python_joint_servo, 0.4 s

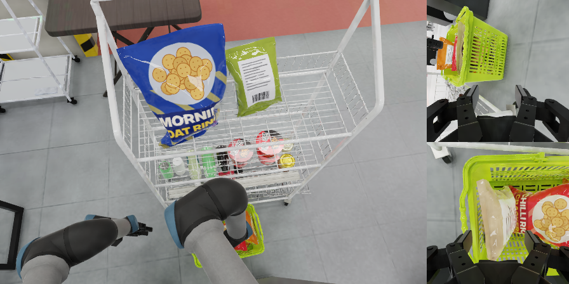R joints -156 25 78 -192 -92 22, 304 30 253, 0 -4 -100, 4 -100 4, 72. L joints -165 43 35 -130 -138 210, 374 301 200, -20 -82 -53, -15 56 -81, 50. Camera 152 1 1651, 42 -7 -91, -15 -99 1
right.servo_j([-2.714, 0.436, 1.364, -3.352, -1.606, 0.390])
right.gripper.move(0.072)
left.servo_j([-2.877, 0.751, 0.605, -2.272, -2.413, 3.661])
left.gripper.move(0.050)

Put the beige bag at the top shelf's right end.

right.servo_j([-2.717, 0.474, 1.314, -3.345, -1.601, 0.366])
right.gripper.move(0.060)
